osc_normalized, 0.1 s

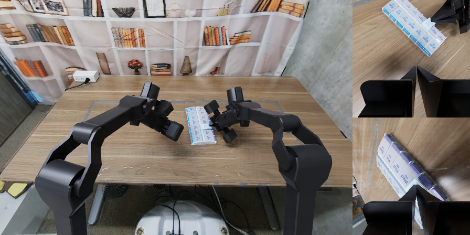R 521 -148 43, 46 41 -79, -59 -52 -61, 0. L 446 35 99, 28 -50 -82, -66 -72 21, 2. Camera 0 17 632, 70 -1 -72, -2 -100 -1

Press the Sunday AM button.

[-0.010, 0.000, -0.024, 0.000, 0.000, 0.000, 1.00, -0.001, -0.081, -0.084, -0.010, 0.019, -0.025, 1.00]
